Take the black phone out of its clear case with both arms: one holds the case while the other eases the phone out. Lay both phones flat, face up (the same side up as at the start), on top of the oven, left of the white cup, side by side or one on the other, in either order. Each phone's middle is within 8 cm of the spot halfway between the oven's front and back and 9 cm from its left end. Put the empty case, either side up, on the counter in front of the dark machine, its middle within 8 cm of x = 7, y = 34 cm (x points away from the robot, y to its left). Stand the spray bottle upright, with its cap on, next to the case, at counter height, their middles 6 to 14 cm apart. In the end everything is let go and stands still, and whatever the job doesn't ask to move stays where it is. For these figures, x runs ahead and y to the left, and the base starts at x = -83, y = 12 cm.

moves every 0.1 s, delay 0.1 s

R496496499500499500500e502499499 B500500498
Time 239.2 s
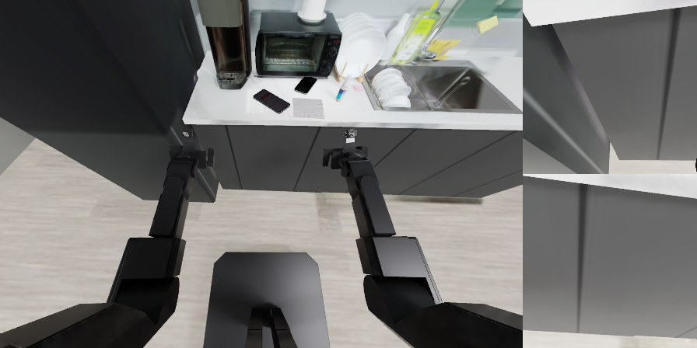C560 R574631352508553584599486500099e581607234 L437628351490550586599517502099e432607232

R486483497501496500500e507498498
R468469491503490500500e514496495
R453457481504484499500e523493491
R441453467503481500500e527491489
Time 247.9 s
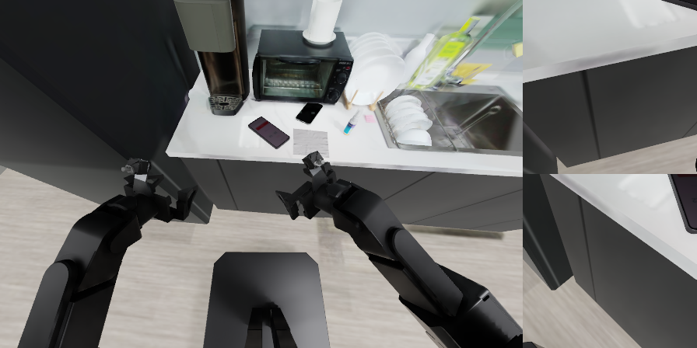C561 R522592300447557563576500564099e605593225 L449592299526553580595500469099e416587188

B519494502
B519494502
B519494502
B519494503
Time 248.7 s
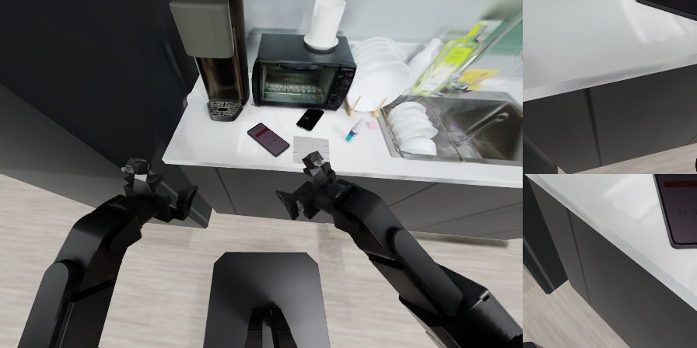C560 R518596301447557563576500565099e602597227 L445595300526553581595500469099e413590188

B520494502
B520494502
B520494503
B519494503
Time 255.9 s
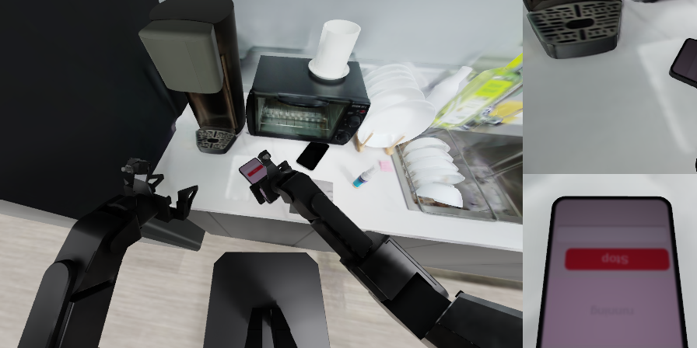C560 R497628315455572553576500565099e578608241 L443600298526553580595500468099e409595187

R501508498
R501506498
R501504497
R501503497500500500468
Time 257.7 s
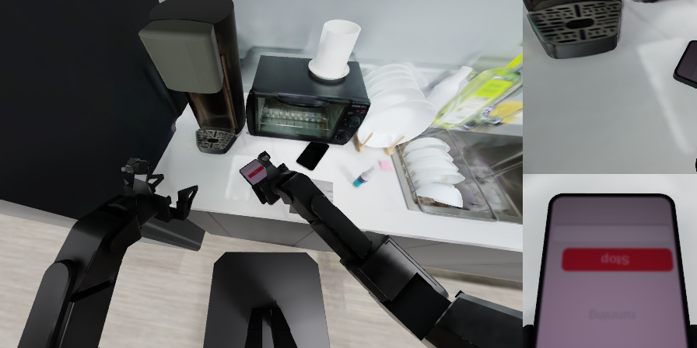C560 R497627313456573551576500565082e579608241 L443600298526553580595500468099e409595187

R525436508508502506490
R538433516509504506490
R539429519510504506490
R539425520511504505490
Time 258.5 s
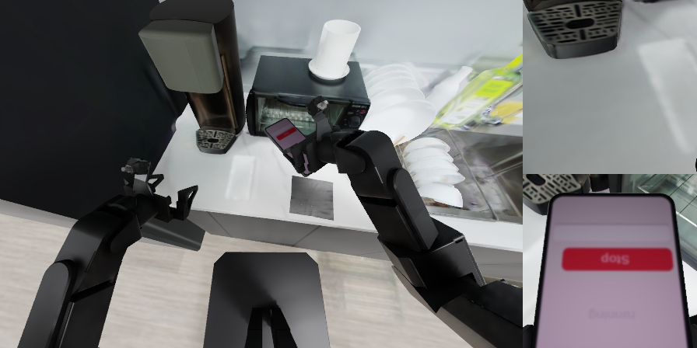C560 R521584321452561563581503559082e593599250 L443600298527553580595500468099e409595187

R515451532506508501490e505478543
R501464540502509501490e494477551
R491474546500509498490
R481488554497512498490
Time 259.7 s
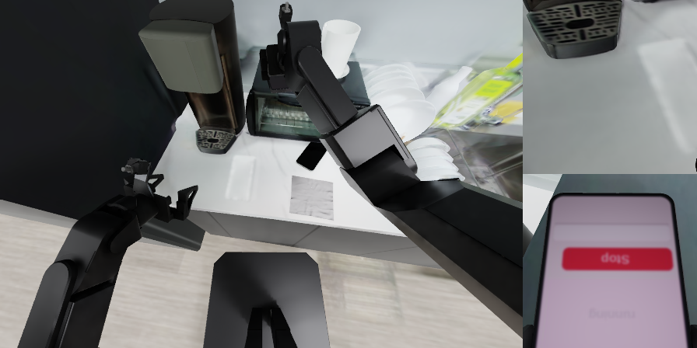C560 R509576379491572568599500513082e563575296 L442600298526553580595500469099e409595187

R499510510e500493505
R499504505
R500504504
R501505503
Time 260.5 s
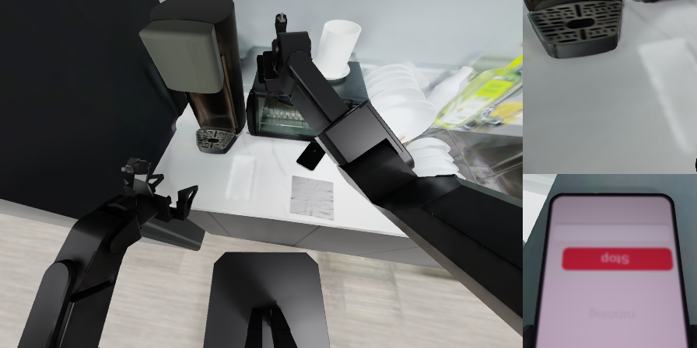C560 R507580382490571570599501513082e561574297 L443600298527553580595500468099e409595187

R503503501
R505502501
R505501502
R505501502
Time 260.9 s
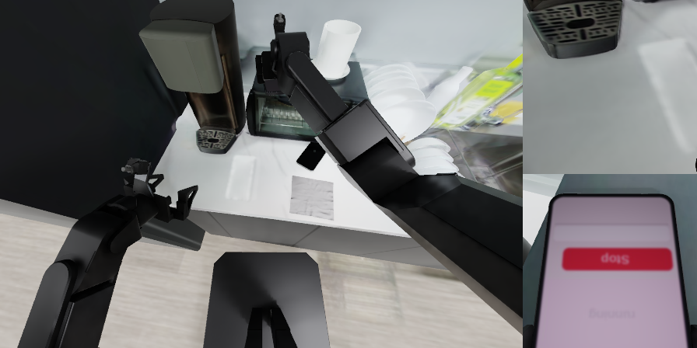C560 R507580382490571570599500513082e561573298 L443600298526553580595500468099e409595187

R504501501
R502501500
hold
hold
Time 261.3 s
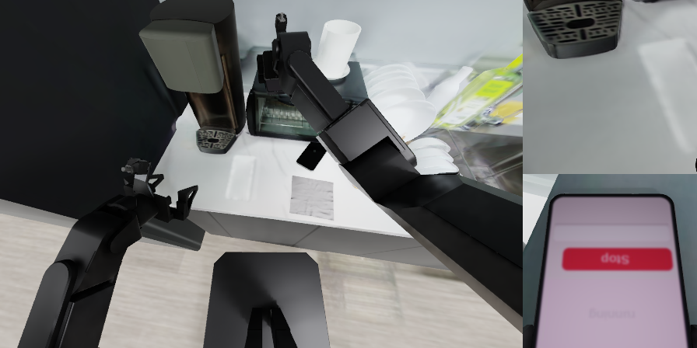C560 R508580383491571570599500513082e562573298 L443600298526553580595500468099e409595187

R501501500500500500518
R501501500500500500518
R500500499500500500514
hold
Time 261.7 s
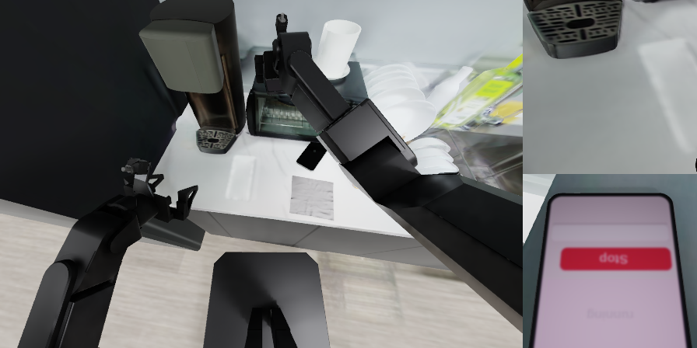C560 R508580383491571570599501513097e562573298 L443600298526553580595500468099e409595187

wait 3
R500495499
R499491499
R500479498
R500469496
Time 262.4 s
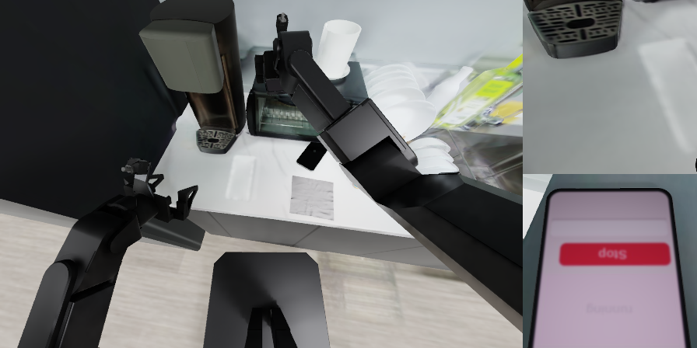C560 R509580381491574567599501512098e564573298 L443600298526553580595500468099e409595187

R506472480506498500500
R508474464510497501500e529507489
R511486446511495502500e539518478
R512500436510494501500
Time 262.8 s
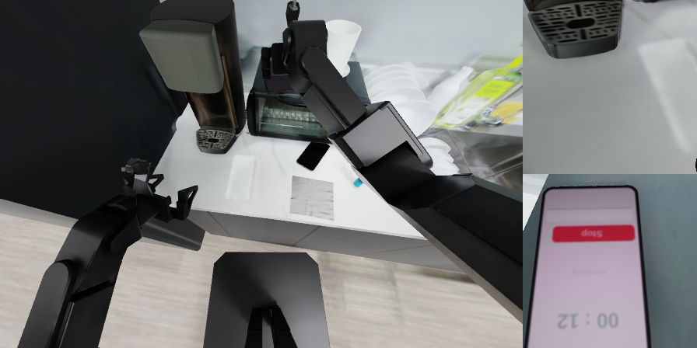C560 R515573370492569572599500512098e572575293 L443600298526553580595500468099e409595187

R511500433510494502500
R510495434511494503500
R512497441510497503500
R513503446507501503500e522516469
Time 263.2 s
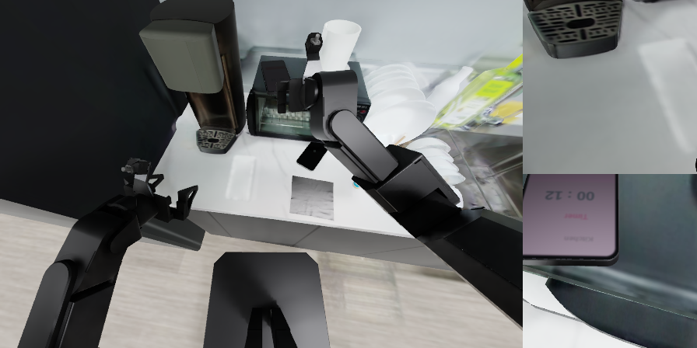C560 R522576348489561579599500514098e584584281 L443600298527553580595500468099e409595187

R512511456503505502500e511516473
R512514463502508501500
R512522473499514503500
R511529479496517503500
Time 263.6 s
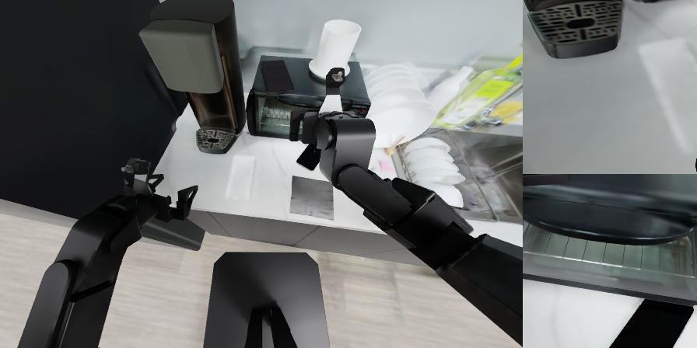C560 R531582331501557582600500499098e587593267 L443600298526553580595500468099e409595187

R511532489495521503500e442550442
R511540492492526507500
R514541499492526505500
R517538507493524502500e448515476
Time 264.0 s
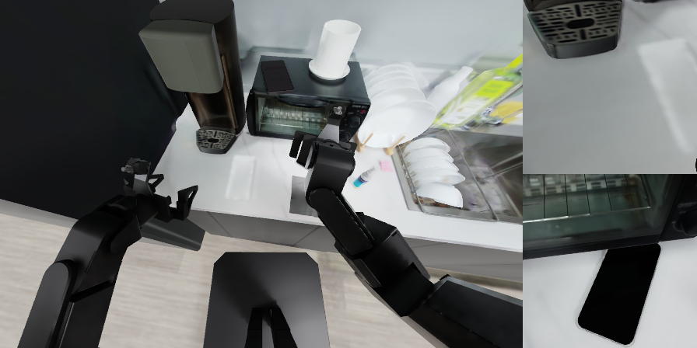C560 R537597325523564574595502469098e571608248 L443600298526553580595500468099e409595187

R515543519493520502500e450510485
R503554523491517506500
R505549530493512502500
R507541534495508501500
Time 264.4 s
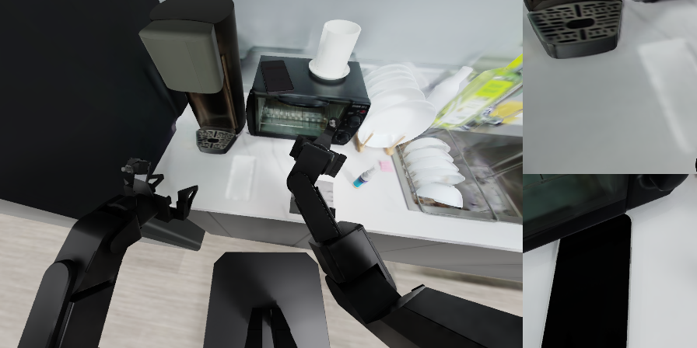C560 R543615331539570559583501444098e557611244 L443600298526553580595500468099e409595187

R504525526498504500500
R498516516
R494508509
R494502509e502496512
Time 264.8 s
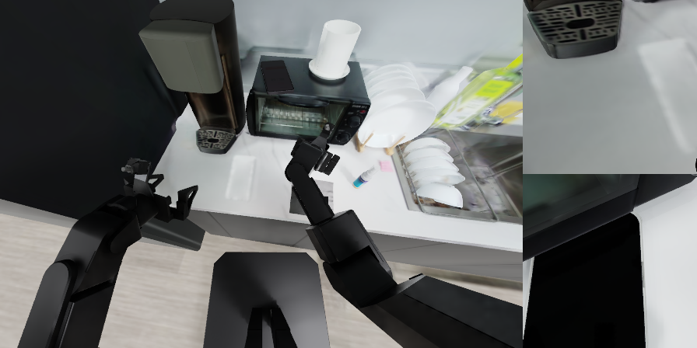C560 R546627338543572555580497440098e556610250 L443600298527553580595500468099e409595187

R495498508e503496512
R495496507
R499497504
R498496505
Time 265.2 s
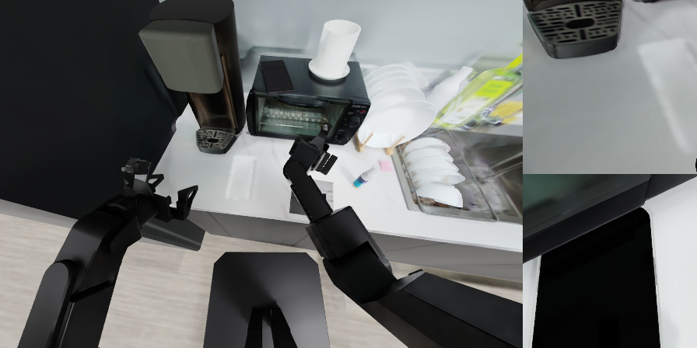C560 R545628340542573554580499439098e556609252 L443600298527553580595500468099e409595187

R497496504
R497496504
R498495504
R498496504
R498498502
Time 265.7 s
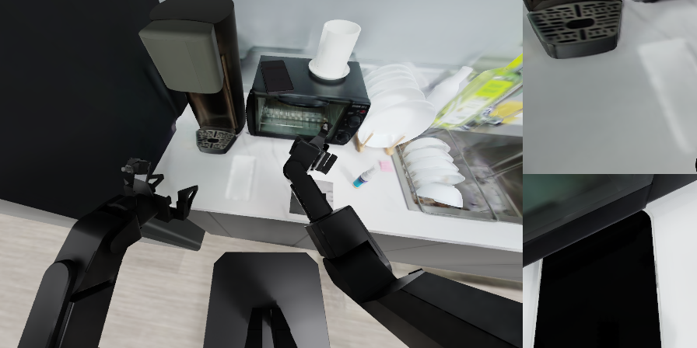C560 R545627340542573555580499440098e556609252 L443600298526553580595500468099e409595187

R498499501
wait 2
R497500503
R496501506
R497502505
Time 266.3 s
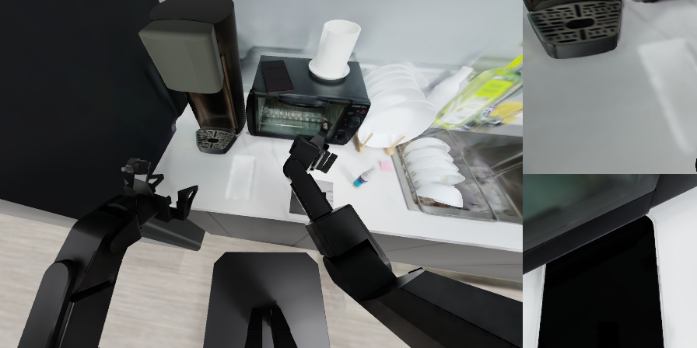C560 R545627342542572555580499440098e556608253 L443600298526553580595500468099e409595187

R497504501e506497505
R496508499e507498504
R499506502
R507507501
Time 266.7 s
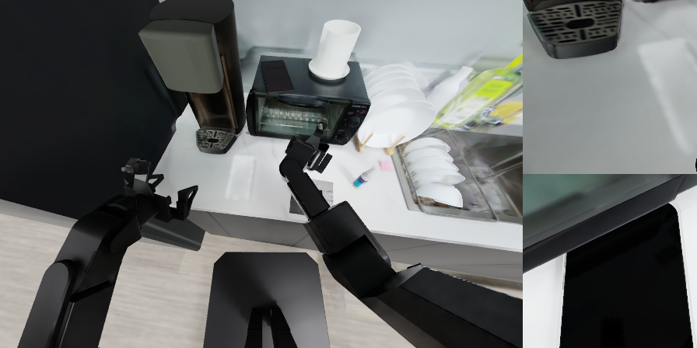C560 R542629342540573555580501440098e556608255 L443600298527553580595500468099e409595187

R506507499
R505504499
R505504498e507499500
R505504498499500500461e507499500
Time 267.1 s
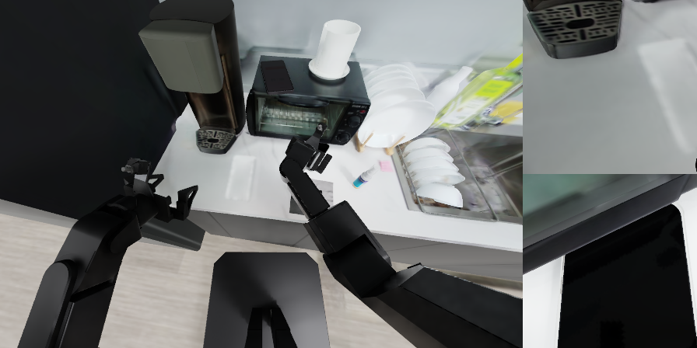C560 R542630343541572556580501440098e556608255 L443600298527553580595500468099e409595187

R505503498499499499461
R503503498499500500475
R502502498499500500485
R501502498499500500485
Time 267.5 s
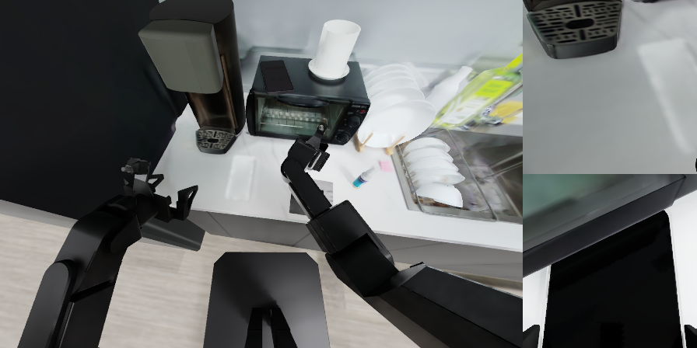C560 R543630343541572556580500441075e558607255 L443600298527553580595500468099e409595187

R502501498500500500485
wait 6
R501496500
R501492500
R501491500
R499492500
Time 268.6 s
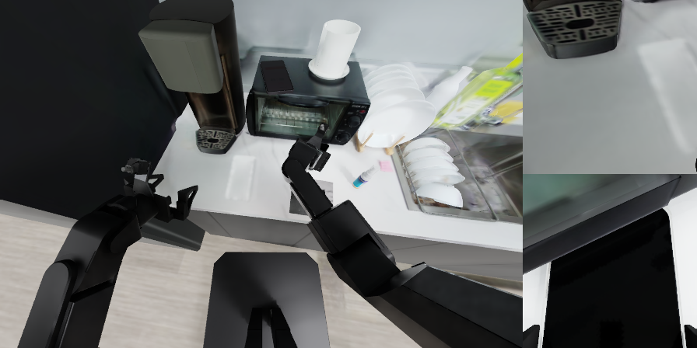C560 R544630342541573555580500441075e559607255 L443600298526553580595500468099e409595187

R498492496501500500490
R496492493500500500490e505499501
R494492486e505501495
R494491482501499499490
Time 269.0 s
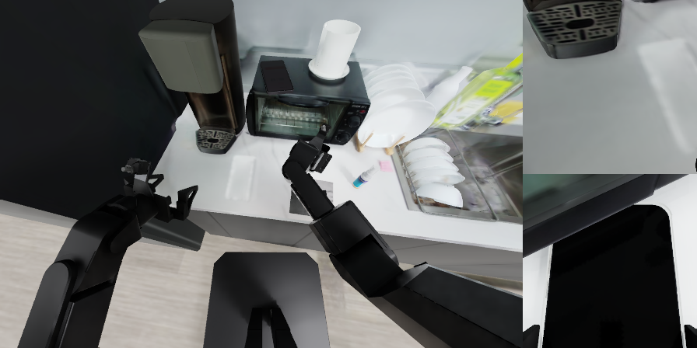C560 R544629339541574553580498440075e560607255 L443600298527553580595500468099e409595187

R492491477500499501490
R492489478
R493476480503498500490e489508475
R492465480504497500490e482509472
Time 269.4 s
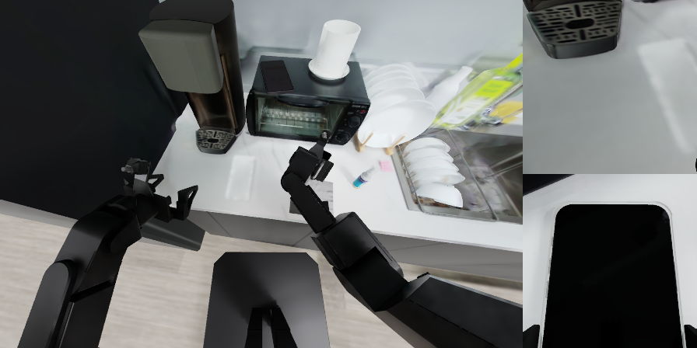C560 R543627330542575551581495441075e561609249 L443600298526553580595500468099e409595187

R489466486511493504490
R483468495518486503490 Le505503499
R486471496520481498490 Le506503499
R493475495520480497490e537497482 L498499501
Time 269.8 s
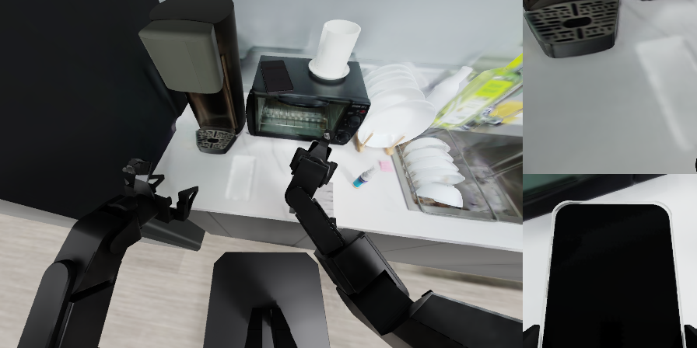C560 R539616326532563571590504456075e566611239 L443600298527554580595501468099e409595187

R491476495519480497490e536495482
R488475494519481498490
R488474495520480497490
R490474495520480497490
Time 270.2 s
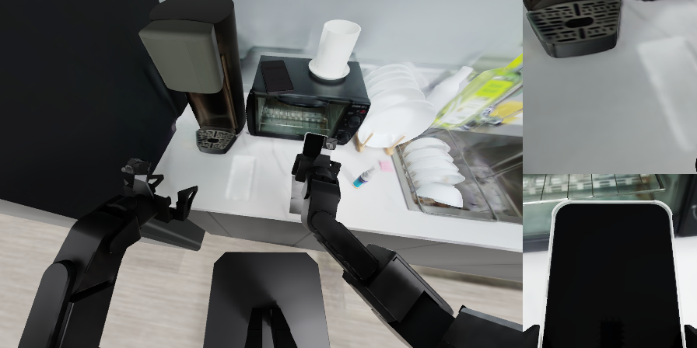C560 R536610325513542590598507483075e580609233 L443600298527554580595501468099e410595187

R490477493518480499490
R489476493517480500490
R489473493517481503490 L504498500501503497500
R487472492515481505490 L508498501503505494500
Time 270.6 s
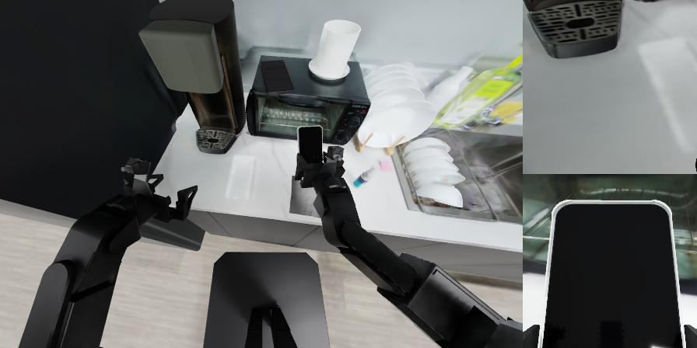C560 R531601323480514597598507519075e597601229 L444599298530552580594499466099e410595187

R487471491513481507490 L515498502505510490500
R486469492512480509490 L521501502506515485500
R487465493512480511490 L521503503507517485500
R487463494511480513490 L522504504506518484500
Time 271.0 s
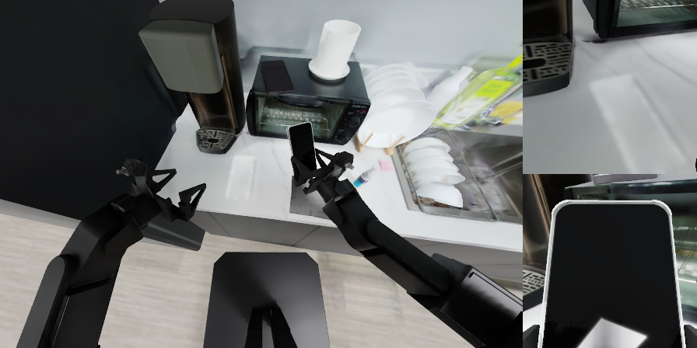C560 R523594316449497586585516550075e608594230 L454594299555531577583485447099e407594189

R487461496511480513490 L524504504506518483500
R487464497510481513490 L524505505506517483500
R487468497509481512490 L524506505506517483500
R485469497509480512490 L525505505506518483500
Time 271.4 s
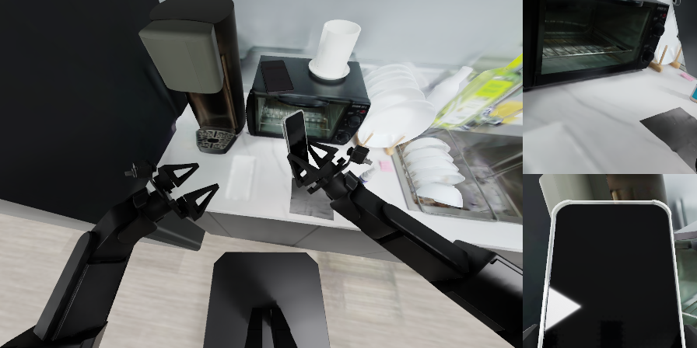C560 R517581312430477568563523574075e614588235 L464591299577506563563476426099e404596197

R485470496509480513490 L524505506506518483500
R483472495508480513490 L525505507506518483500
R482475495507480512490 L525504508505518482500
R482474496508481513490 L528503508506517481500
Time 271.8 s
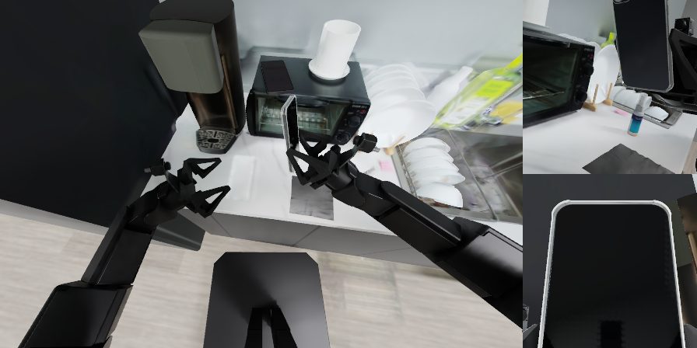C560 R512570307419456540532523592075e614585245 L475589299590477537532475408099e406600213

R482476498507484512490 L528503508505517481500
R483480499505486510490 L529503509505516483500
R488486499503491507490 L529500509503512489500
R490489502502495505490 L529494509500507492500e517503528
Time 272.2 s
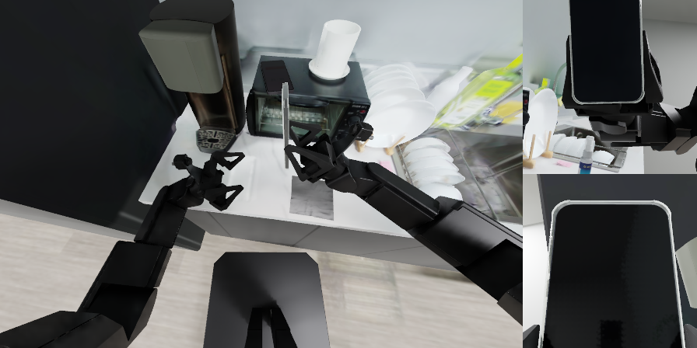C560 R507562305420442517507518598075e610585255 L488586302585448509500483401099e418607232

R493492499501497504490 L525493502500504496500e502498517
R494493501 L521493500
R495493500 L514494497
R495493500 L509492495
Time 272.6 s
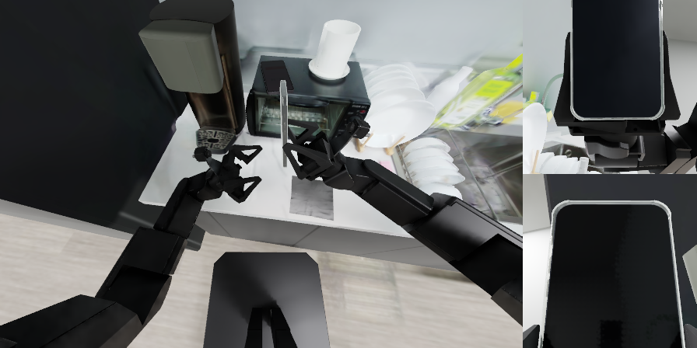C560 R507562305420441515505519598075e608586257 L497583303583445507497482402099e422607238

R495493500 L504495497
R495493500 L502497497e493496503
R496494500 L501498497e492496503
R498497500 L501500495501502502500
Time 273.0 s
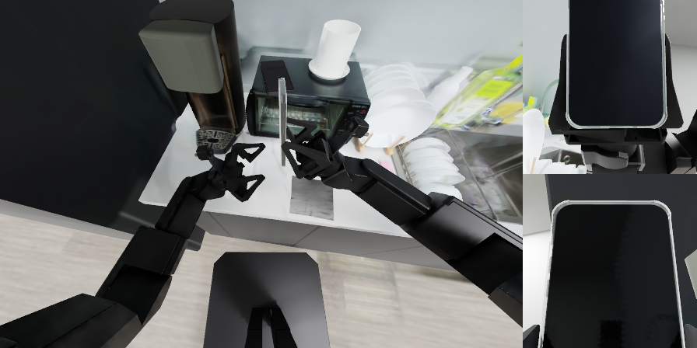C560 R506561305421440514504518598075e607586257 L498582303582444507496482402099e422607238

L499501497
L500500498
L500500498
hold
